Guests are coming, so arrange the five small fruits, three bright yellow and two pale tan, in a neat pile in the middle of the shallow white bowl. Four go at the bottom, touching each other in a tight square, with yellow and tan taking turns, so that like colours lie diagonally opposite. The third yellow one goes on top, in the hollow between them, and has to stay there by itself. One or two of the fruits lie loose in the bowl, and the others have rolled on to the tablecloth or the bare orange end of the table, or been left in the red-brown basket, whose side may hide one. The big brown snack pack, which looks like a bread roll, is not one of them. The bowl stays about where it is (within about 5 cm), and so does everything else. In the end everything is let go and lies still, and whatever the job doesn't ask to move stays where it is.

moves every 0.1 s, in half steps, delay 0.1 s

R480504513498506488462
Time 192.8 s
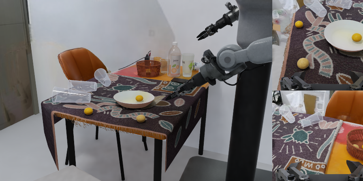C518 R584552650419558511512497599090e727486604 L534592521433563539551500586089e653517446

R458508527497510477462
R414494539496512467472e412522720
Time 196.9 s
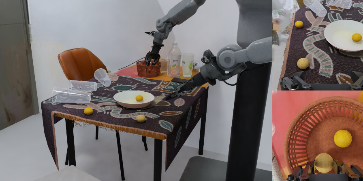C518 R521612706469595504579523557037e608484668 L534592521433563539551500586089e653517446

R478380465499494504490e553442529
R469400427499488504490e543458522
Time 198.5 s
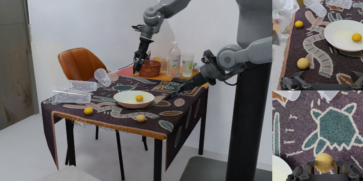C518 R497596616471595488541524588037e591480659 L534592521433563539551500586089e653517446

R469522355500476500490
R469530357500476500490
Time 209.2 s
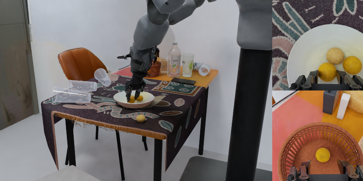C518 R524603714490587548598499522054e607489666 L494613567480591537588500548037e521493469

L500500500500500500509
L500500500500500500506
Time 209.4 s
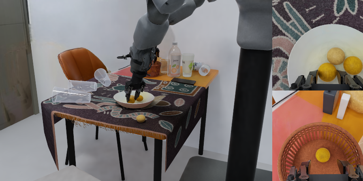C518 R524603714490587548598499522054e607489666 L493613567480591537588500548043e521493469

hold
hold
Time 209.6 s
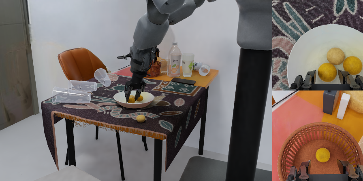C518 R524603714490587548598499522054e607489666 L493613567480591537588500548046e521493469

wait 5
L503476492
L506452485
L515438450500494500500
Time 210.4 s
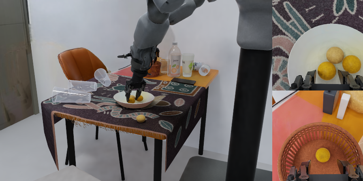C518 R524603714490587548598499522054e607489666 L494611565480591537588500548046e521492467

L527442417500488500500
L539468386500486498509e538456398
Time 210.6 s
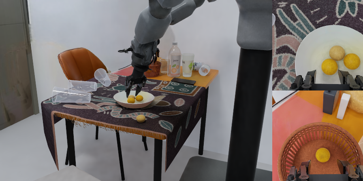C518 R524603714490587548598499522054e607489666 L495604559478591536586501551046e523488460

L546486379500484498509e547464401
L547500371498482500506
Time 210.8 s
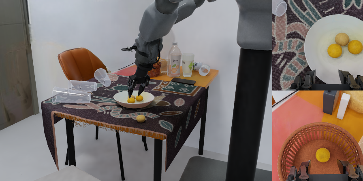C518 R524603714490587548598499522054e607489666 L498602547476591535583500556051e527484450

L547500375500484498500
L545502389500486498500
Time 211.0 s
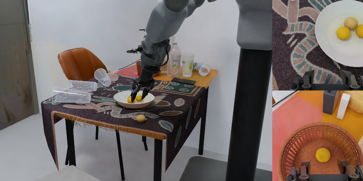C518 R524603714490587548598499522054e607489666 L502601534473591533579501562054e533481440

L536504400500486498500
L528512429500490498500
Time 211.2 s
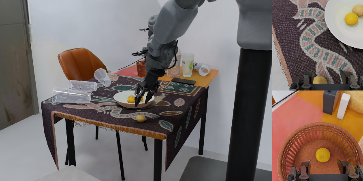C518 R524603714490587548598499522054e607489666 L505602523472591531575501566054e539479432

L519518448500492500500
L511512477
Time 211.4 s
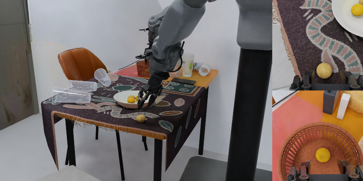C518 R524603714490587548598499522054e607489666 L507603516471591530573500569054e543477428

L505506491
hold
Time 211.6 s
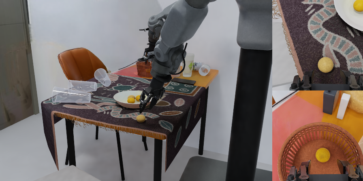C518 R524603714490587548598499522054e607489666 L508604514471591530572500569054e544477427

hold
L493518505
L488536513
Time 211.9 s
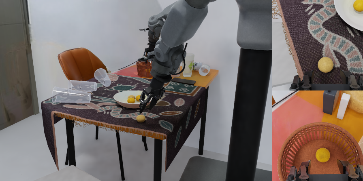C518 R524603714490587548598499522054e607489666 L508605514471591530572500569054e543478428

L486546512
L487546508
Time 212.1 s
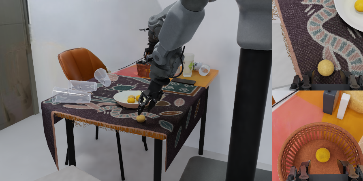C518 R524603714490587548598499522054e607489666 L507608516470591530572500569054e541480430

L489538505
L492530503
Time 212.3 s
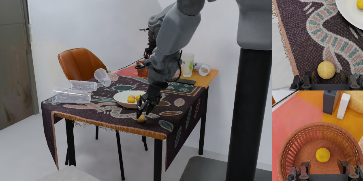C518 R524603714490587548598499522054e607489666 L505612517470591530572500569054e539482433

L496516501500500498476
L500506500500500498476
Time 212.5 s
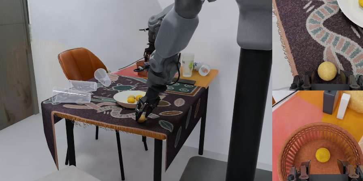C518 R524603714490587548598499522054e607489666 L504615518471591530572500569051e538483435

L502502498500500500483
L502500500500500500493
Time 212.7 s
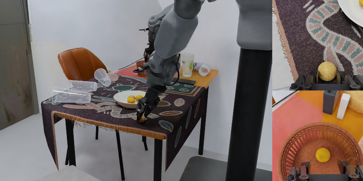C518 R524603714490587548598499522054e607489666 L504615518471591530572500569038e538483435

L500500498500500500493
L500500500500500500493
L504476499
L506450497
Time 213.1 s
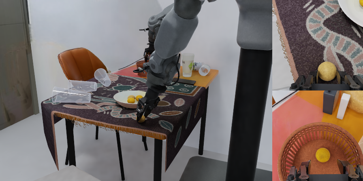C518 R524603714490587548598499522054e607489666 L505614517471591530572500569038e538483434

L507430535
L508422578
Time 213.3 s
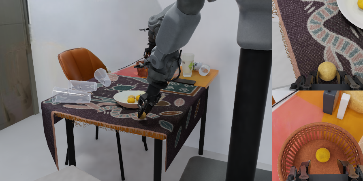C518 R524603714490587548598499522054e607489666 L505609517471591529572501570038e539481433

L506446624e468528542
L504478640e452550572
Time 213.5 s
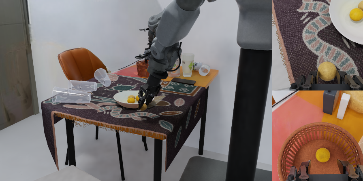C518 R524603714490587548598499522054e607489666 L506603526471591529571501570038e537481435

L505498642
L500500633
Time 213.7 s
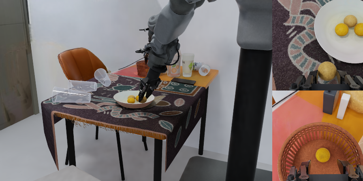C518 R524603714490587548598499522054e607489666 L507601540471591530572500570038e533486442

L495512614
L493526596
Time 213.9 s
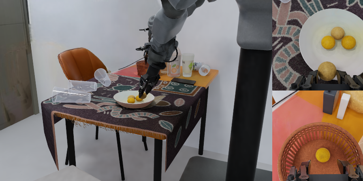C518 R524603714490587548598499522054e607489666 L507601553471591530572500569038e528490452

L489540553
L488544529
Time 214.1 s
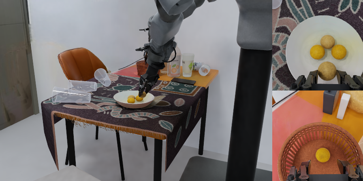C518 R524603714490587548598499522054e607489666 L507604562471591531572500569038e525494460

L491530507
L498512502
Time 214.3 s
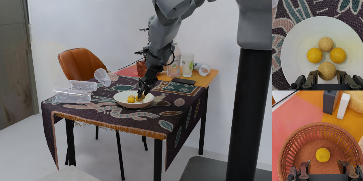C518 R524603714490587548598499522054e607489666 L505608564471591530572500569038e525496463

hold
hold
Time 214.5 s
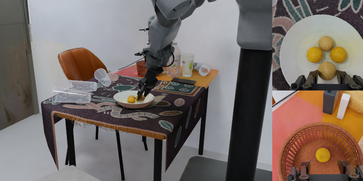C518 R524603714490587548598499522054e607489666 L505609564471591530572500569038e525497464

hold
L496510503
L493522505
L493524505
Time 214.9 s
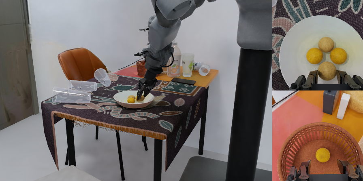C518 R524603714490587548598499522054e607489666 L505610565471591531572500569038e525497464

L493518505
L493508507
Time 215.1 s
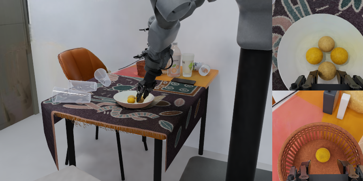C518 R524603714490587548598499522054e607489666 L504612565471591530572500569038e524499466

L493504505
L497502504
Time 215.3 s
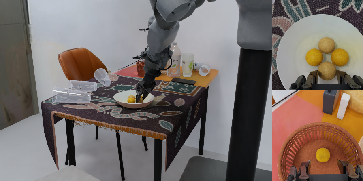C518 R524603714490587548598499522054e607489666 L503613566471591530572500569038e524499467

Le495494505
L500500500500500500514e495492505
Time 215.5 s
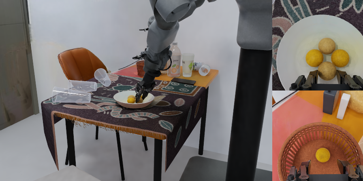C518 R524603714490587548598499522054e607489666 L503613566471591530572500569038e524499467

L500498500500502500508
L500500500500500500505
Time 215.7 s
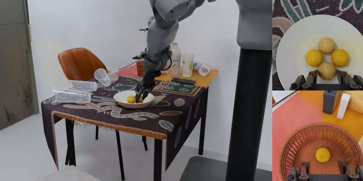C518 R524603714490587548598499522054e607489666 L503613566471591530572500569043e524498468

hold
hold
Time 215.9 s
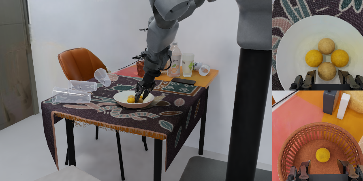C518 R524603714490587548598499522054e607489666 L503613566471591530572500569046e524498468

hold
hold
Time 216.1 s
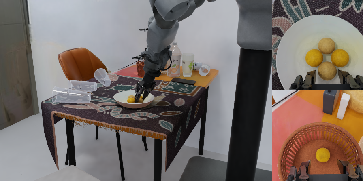C518 R524603714490587548598499522054e606489666 L503613566471591530572500569046e524498467

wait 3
R498524514 L503474496
R495548526 L507448493
R500566532 L510410489
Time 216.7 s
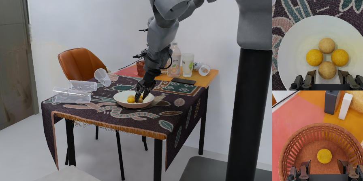C518 R523605716489587547597500522054e605491665 L503610565471591530572500570046e524496466

R498568530 L512386483
R499554524 L498390451504500503509
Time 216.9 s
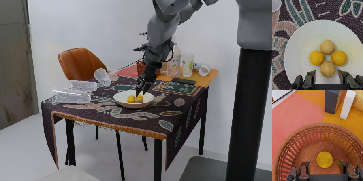C518 R522611719489587547597500522054e602494662 L504601563471591529572501570046e524492461

R500540516 L488408420504498503509
R501522508500502500476e492526481 L477450386504494503507
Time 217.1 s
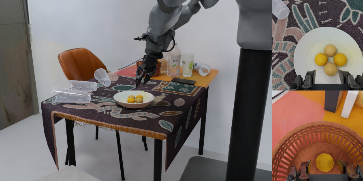C518 R522616721490587547598499522054e599498658 L503591557470590530571500570050e526486453

R502510502500502500476e501518492 L469476381505494505500
R503478492498502500482 L467496369503492504500
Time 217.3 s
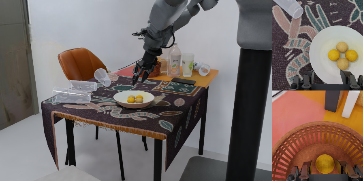C518 R522618722490587548598499522043e598500657 L500586546468589531570500572054e531481442

R504450486500502500494 L465496372505492505500
R502406484500500502494 L467498385503494504500
